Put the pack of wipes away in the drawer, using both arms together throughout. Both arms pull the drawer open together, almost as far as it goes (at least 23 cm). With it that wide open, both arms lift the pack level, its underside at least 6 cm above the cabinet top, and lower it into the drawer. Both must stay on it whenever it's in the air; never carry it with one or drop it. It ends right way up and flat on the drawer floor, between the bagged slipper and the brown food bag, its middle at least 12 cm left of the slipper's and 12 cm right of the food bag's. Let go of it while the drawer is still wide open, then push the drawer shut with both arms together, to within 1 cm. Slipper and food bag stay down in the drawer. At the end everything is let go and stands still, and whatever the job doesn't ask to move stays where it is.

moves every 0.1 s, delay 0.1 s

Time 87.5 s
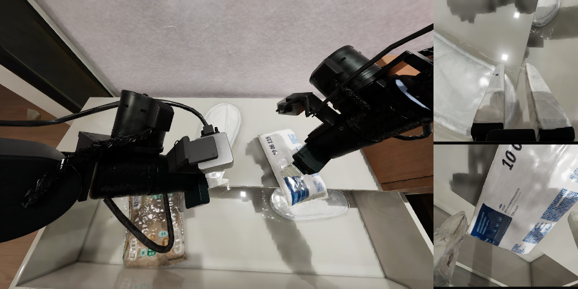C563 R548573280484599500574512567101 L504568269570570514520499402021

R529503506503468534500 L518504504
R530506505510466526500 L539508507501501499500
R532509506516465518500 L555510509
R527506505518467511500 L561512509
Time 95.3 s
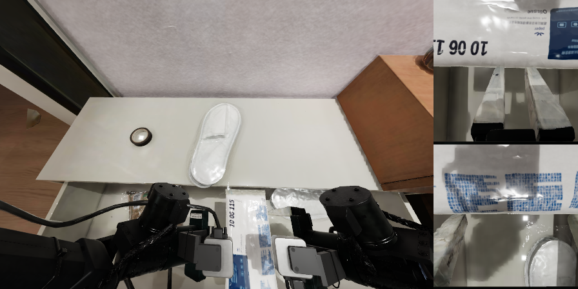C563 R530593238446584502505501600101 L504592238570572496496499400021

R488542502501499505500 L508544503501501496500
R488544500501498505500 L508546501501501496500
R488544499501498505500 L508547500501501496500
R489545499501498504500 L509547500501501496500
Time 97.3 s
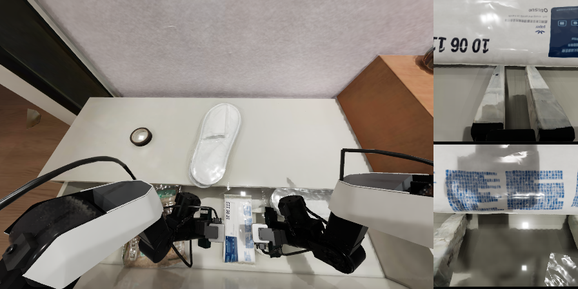C563 R530637238442581502504500600101 L503636239572569497496500400021

R499498501 L498501500
R499498501 L498501500
R499498501 L498501500
L498501500
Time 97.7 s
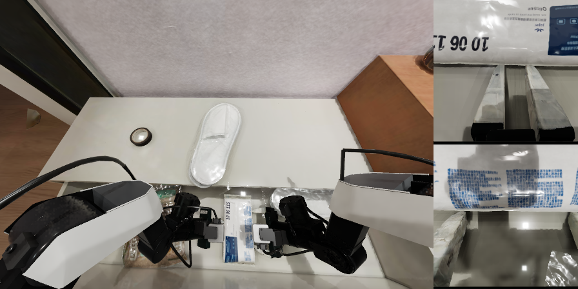C563 R530637238442581502504500600101 L503636239572569497496500400021

L498501500
hold
hold
hold
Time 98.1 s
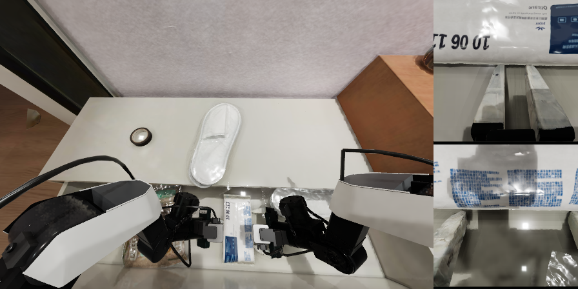C563 R530636238441581502504500600101 L503636239572569497496500400021

hold
R502496500 L497496500
R505493500 L495493500
R508486500 L492486501
R511481501 L490479503
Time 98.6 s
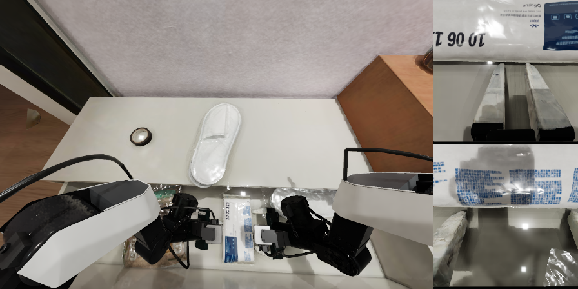C563 R531634237441581502503500600101 L501635238572569496495499400021

R511473501 L490472503
R510469501 L491467503
R507470501 L494469502500500501500
R504474500500500499500 L497472502
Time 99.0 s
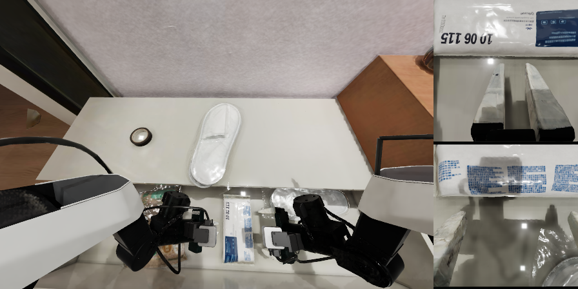C563 R534624238441581502503499600101 L498624239572569496495500400021

R509465497500500493495 L487464499501500509534
R516454495500500487495 L477453497501500515534
R520444495500500483492 L469442496501501520521
R523444494500500480492 L463442497502500524500
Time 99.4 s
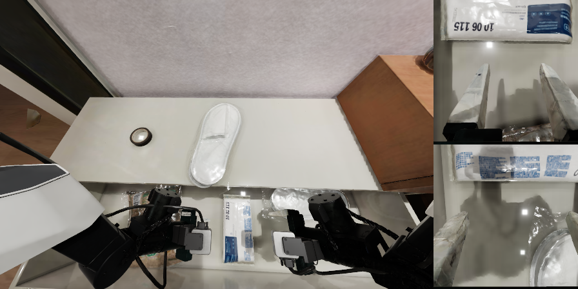C563 R540611236452588502503500600096 L490611238560580496496499400052

R523447490500499481492 L461446493502500525500
R522450487500499482492 L463449489502500524500
R518460475500500484492 L469459476502501519500
R512469465501499487492 L475467464502501515500
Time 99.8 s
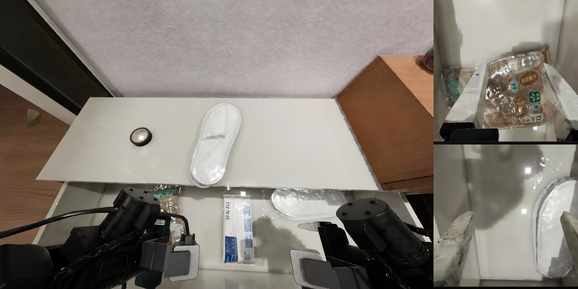C563 R550592231479598501504500600085 L473593234528596499496500400054

R510476454500498489492 L476476452500501514500
R512480447499497489492 L478479448499502514500
R511481447499497490492 L478480449500502513500
R511481448499496490492 L479480450501503512500
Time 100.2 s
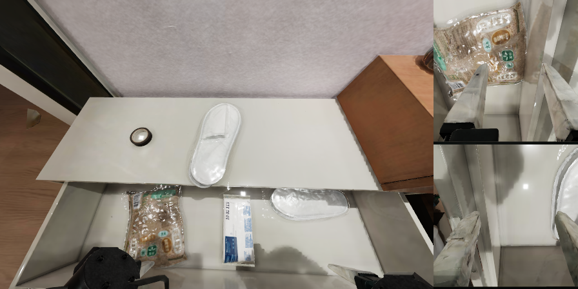C563 R555583214496600501506499600073 L463584218507600499498499400054

R509492459499496492492 L483492459500503510500
R506504469500495494492 L489503469500503507500
R505521483500497495492 L494519484500502504500
R502530492500497498492 L497530492
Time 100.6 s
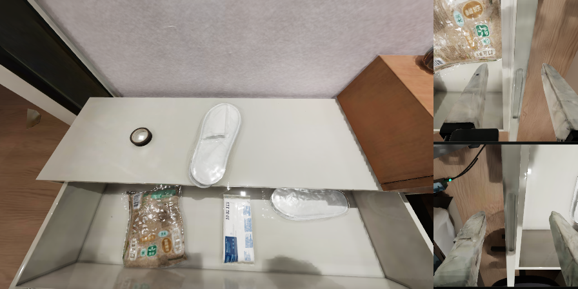C563 R558581200505600500504499600062 L457582204495600500497500400054

R504527498500500498495 L497527497
R506520498499501497500 L495519497
R504510499499500498492 L497509498499500501495
R503504500500500499495 L499504499500499501495
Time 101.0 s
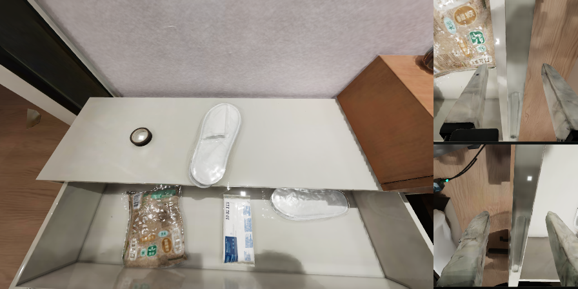C563 R558590199506600500502499600055 L456590203494600500495500400053

R502501500500500499492 L499501499500500501492
R502501500500500499492 L500500500500500500492
R501501500500500499492 L500500500500500500492
R501501500500500499492 L500500500500500500492
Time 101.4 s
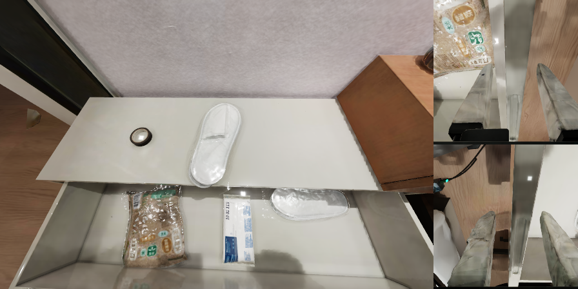C563 R558590199506600500503499600044 L456591203494600500495500400043

R501500500500500499492 L500500500500500500492
R501500500500500499492 L500500500500500500492
R500500500500501500492 L500500500500500500492
R500500500500501500492 L500500500500500500492
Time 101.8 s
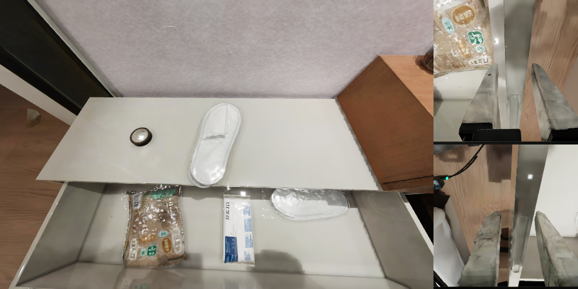C563 R559590199507600500502500600033 L456591203494600500495500400032

R500500500500500500492 L500500500500500500492
R500500500500500500492 L500500500500500500492
R500500500500500500492 L500500500500500500492
R500500499500500500492 L500500500500500500492
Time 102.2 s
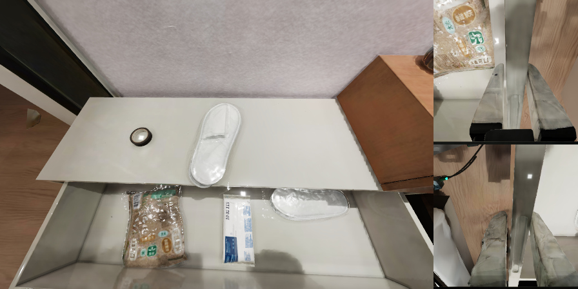C563 R559590199507600500502499600022 L456591203494600500495500400021

R500500499500500500492 L500500500500500500492
R500500499499500500495 L500500500500500500495
R500500499499500500495 L500500500500500500495
R500500499499500500495 L500500500500500500506
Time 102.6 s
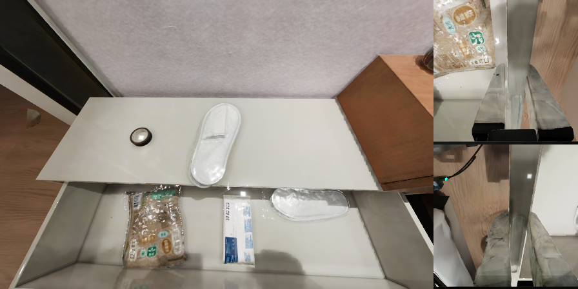C563 R559590199507600501503499600018 L456591203494600500495499400020

R500500499500500500506
hold
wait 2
R500501506 L501500506
R500501511 L501501512
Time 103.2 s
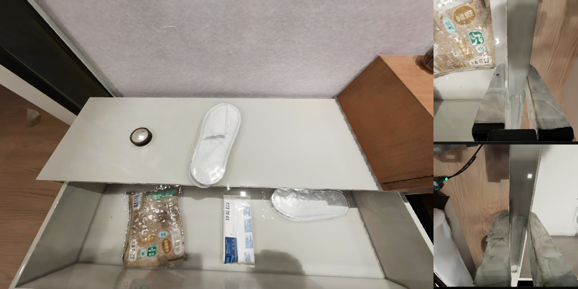C563 R559590199507600500503499600018 L456591203494600500495499400020

R501501524 L500501524
R501501535 L500501535
R502500545504502500500 L501500546504498500500
R502500551506502500500 L501500551507498500500
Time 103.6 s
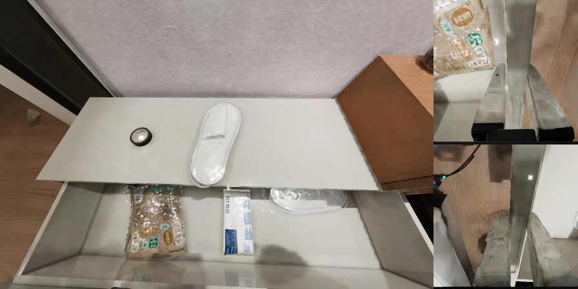C563 R559590207507600499500501600018 L457591210494600498493497400021

R502499554511503499500 L502500554512497500500
R502499556516503499500 L502499556515497500500
R502498555519502499507 L502498555518498499500
R502497555521502499500 L502498555520498499500
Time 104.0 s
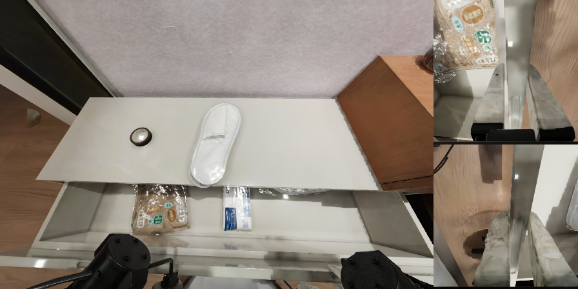C563 R560590224507599511501489599020 L457591228494599511494510401022

R502497550520502500500 L502497551520498499506
R502496545519502500506 L502497545519498499500
R502497536516502500500 L502497537515499499506
R502497530514502499506 L502498530513499499500
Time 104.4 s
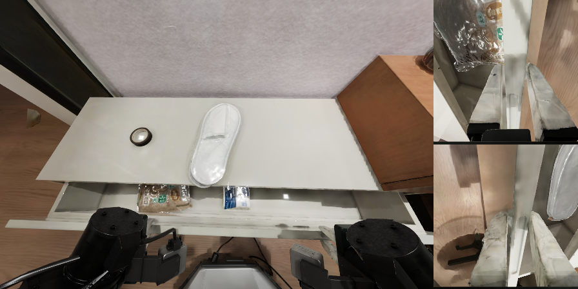C563 R560590241507594533501467594023 L458590245495594534495533406025

R502494528510502499528 L502495528510499499524
R501491528508501499527 L502492529508499499524
R502490528506501499518 L501492527505499499516
R503491526505502500500 L500493524504499500500
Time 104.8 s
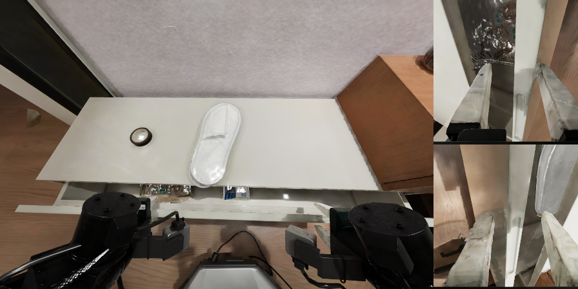C563 R560589251508590543501457590049 L459589254496590544495543410048

R504493527504502500500 L500494528504499500500
R504494530504502499500 L501494532504499499500
R504494531503502499500 L501495532503498499500
R503495529503502499500 L501495531503498499500
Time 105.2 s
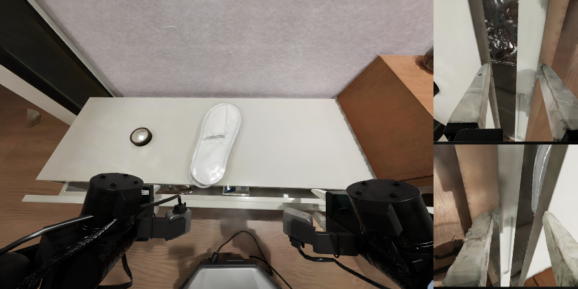C563 R560588259507589544501455590050 L459589262496590544494544410049

R503496524503502499500 L501497525
R503496519 L500498521
R503497512 L500498513
R503498507 L500499508
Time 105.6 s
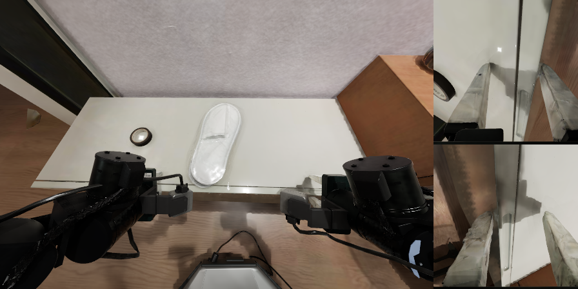C563 R560587266508588546502454589050 L459588269496589545496545411049

R503495496 L499495498
R502492487 L499492489
R502483478 L499484479
R499475474 L500478472
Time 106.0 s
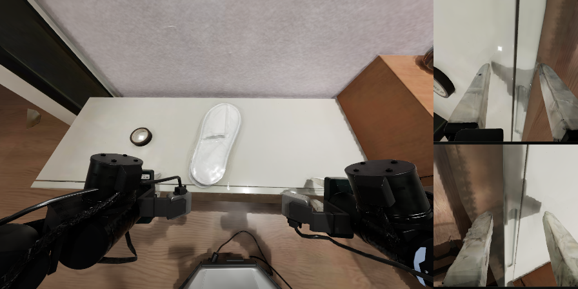C563 R561586263509588546503454589050 L458586267495588546496546411049

R499473480 L501475477
R499475485 L501477483
R501484494 L502486492
R501491499 L502494497
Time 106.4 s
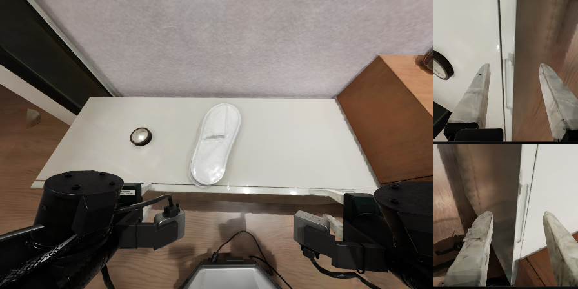C563 R560578256508588546503454589050 L458578260495588547496547412049

R502496501
R502498501
R502498501
R501498501
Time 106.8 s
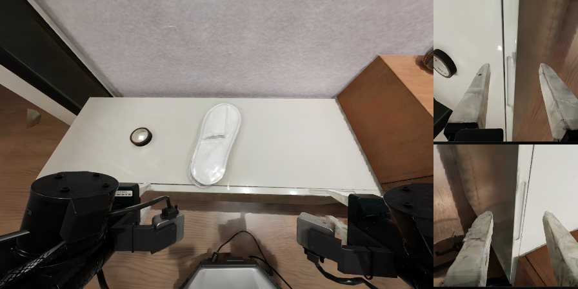C563 R560577256508588546503453588050 L459577260496588547496547412049

hold
hold
hold
hold
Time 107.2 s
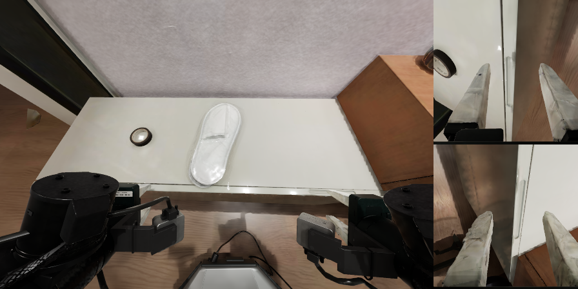C563 R561577255509588547502453588050 L459577260496588547496547412049

hold
hold
hold
hold
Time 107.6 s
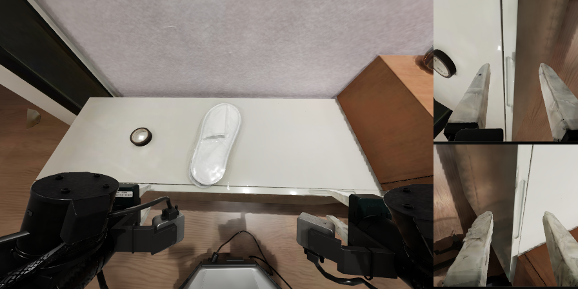C563 R561577256509588547502453588050 L459577259496588547496547412049

hold
hold
hold
hold
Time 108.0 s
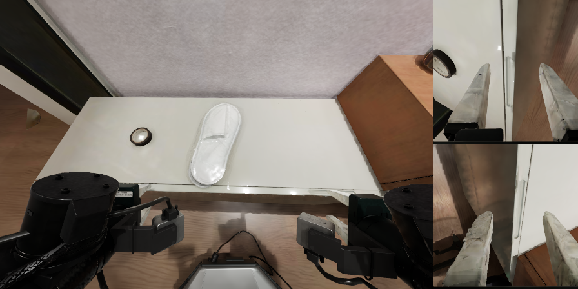C563 R561577256509588547502453588050 L459577259496588547496547412049

hold
hold
hold
hold
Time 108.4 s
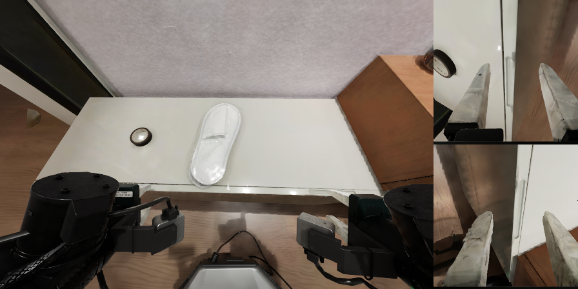C563 R561577256509588547502453588050 L459577259496588547496547412049

done
